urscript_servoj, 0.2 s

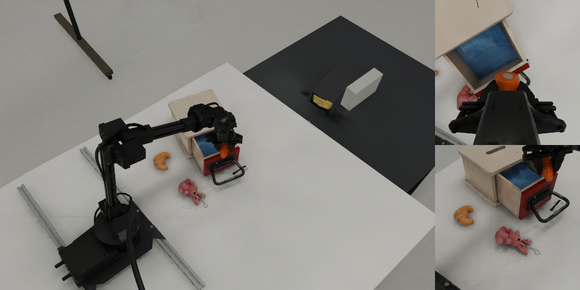R joints -3 8 11 6 60 -52, 352 -5 137, 17 7 -98, 71 -70 7, 27. Camera -75 -489 1005, 38 46 -80, 77 -64 0
servoj([-0.0469, 0.1440, 0.1852, 0.1089, 1.0554, -0.9053])
rq_move(131)

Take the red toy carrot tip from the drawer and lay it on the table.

servoj([-0.1511, 0.1469, 0.2258, 0.1105, 1.0400, -0.9966])
rq_move(255)
